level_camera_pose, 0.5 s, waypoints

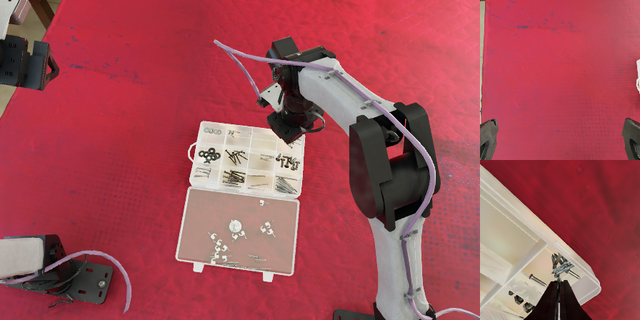R 112 795 424, 1 100 2, 79 -2 61, 1. L -339 523 402, 10 88 47, 98 0 -19, 90. Camera 840, 0 91 42, 100 0 0
R528699356501600502579498561001 L415631350510588547598500481090

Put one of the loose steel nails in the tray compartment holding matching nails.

R528702355501600499579500562000
